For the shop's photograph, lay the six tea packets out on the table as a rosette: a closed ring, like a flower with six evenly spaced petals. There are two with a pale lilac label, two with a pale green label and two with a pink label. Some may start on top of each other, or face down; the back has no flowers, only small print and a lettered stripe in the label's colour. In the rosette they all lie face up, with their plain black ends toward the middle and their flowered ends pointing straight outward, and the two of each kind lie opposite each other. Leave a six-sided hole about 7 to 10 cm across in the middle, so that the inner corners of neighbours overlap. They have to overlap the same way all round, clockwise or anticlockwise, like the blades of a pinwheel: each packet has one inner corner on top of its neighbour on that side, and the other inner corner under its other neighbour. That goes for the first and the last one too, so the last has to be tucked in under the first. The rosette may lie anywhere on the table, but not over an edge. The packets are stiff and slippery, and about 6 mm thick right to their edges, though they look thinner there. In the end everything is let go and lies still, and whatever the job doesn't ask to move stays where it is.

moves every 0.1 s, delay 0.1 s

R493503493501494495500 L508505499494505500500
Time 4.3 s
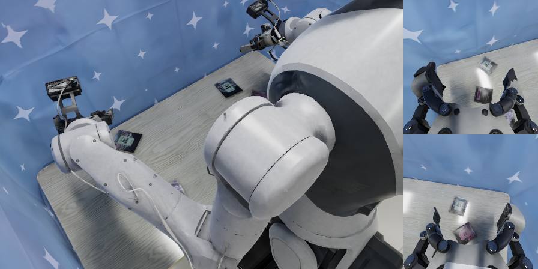C554 R544661464440559554567500574121e629654376 L426651371465556575591502541121e511649290

R487506486501489490500 L515510499488510499500
R477510478502481485500 L524514499482518499500
R471512473503475482500 L530518498478524498500e453481469
R469512471503473483500 L531520497477526497500e442471462
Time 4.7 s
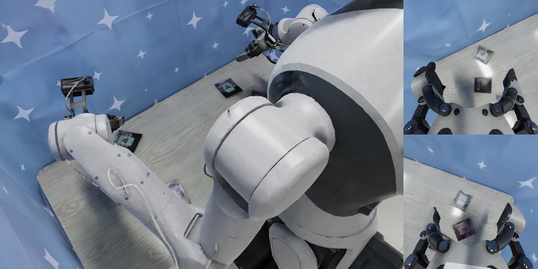C554 R538665456441569543549489586121e629653383 L435656371481571568597506522121e503646286

R469511471503472484500 L531523494477528497500
R469512471502471486500e488489543 L532523494479529495500
R468511472502471487500e486485545 L531523493480529494500e440447488
R472513474503470487500 L530522493482529493500e447449502
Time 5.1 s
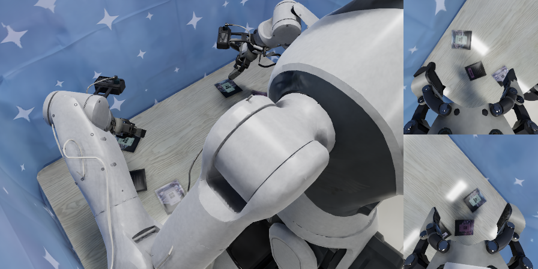C554 R525671443444581520507481598121e623650397 L450665369510589545598499479121e479632276

R470512473502469489500 L529522493483529492500
R469512472500469492500e475481535 L526519495486527491500
R467511471499469494500e473477536 L523516496489524490500
R474511478501472494500 L515512497492517493500
